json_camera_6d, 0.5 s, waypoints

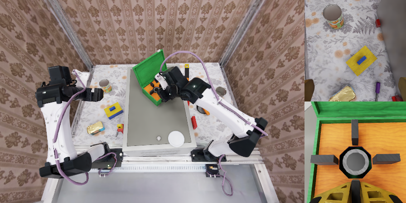R 47 -51 686, -41 -3 91, 74 -59 31, 8. L -309 -44 660, 11 -9 99, 99 10 -10, 92. Camera 845, -3 -50 -87
{"right": {"position": [0.047, -0.051, 0.686], "rotation": [-0.529, -0.805, -0.267, 0.743, -0.592, 0.312], "gripper": 0.008}, "left": {"position": [-0.309, -0.044, 0.660], "rotation": [0.088, -0.991, -0.098, 0.990, 0.098, -0.097], "gripper": 0.092}}

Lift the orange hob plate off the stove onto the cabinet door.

{"right": {"position": [0.043, -0.063, 0.645], "rotation": [-0.551, -0.796, -0.251, 0.734, -0.605, 0.308], "gripper": 0.000}, "left": {"position": [-0.309, -0.044, 0.660], "rotation": [0.088, -0.991, -0.097, 0.990, 0.098, -0.097], "gripper": 0.093}}
